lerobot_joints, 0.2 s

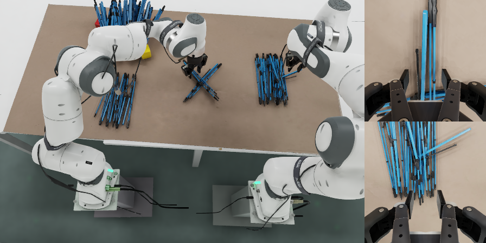R joints -1 -13 -6 -131 -2 117 -3, 468 -452 174, 0 0 -100, -1 -100 0, 37. L joints -15 35 -34 -96 17 123 -89, 513 -20 21, -7 -4 -100, 63 -78 -2, 55. Camera -188 -4 1097, 38 2 -93, 7 -100 0
{"right_j1.pos": -1.1, "right_j2.pos": -13.5, "right_j3.pos": -5.8, "right_j4.pos": -131.1, "right_j5.pos": -2.2, "right_j6.pos": 116.9, "right_j7.pos": -3.4, "right_grip.pos": 43, "left_j1.pos": -14.8, "left_j2.pos": 34.9, "left_j3.pos": -33.9, "left_j4.pos": -95.7, "left_j5.pos": 17.4, "left_j6.pos": 123.0, "left_j7.pos": -89.0, "left_grip.pos": 62}

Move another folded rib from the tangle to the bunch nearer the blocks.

{"right_j1.pos": -1.1, "right_j2.pos": -13.4, "right_j3.pos": -5.7, "right_j4.pos": -131.0, "right_j5.pos": -2.4, "right_j6.pos": 116.9, "right_j7.pos": -3.3, "right_grip.pos": 43, "left_j1.pos": -16.0, "left_j2.pos": 34.7, "left_j3.pos": -33.2, "left_j4.pos": -96.9, "left_j5.pos": 19.4, "left_j6.pos": 125.1, "left_j7.pos": -90.6, "left_grip.pos": 62}
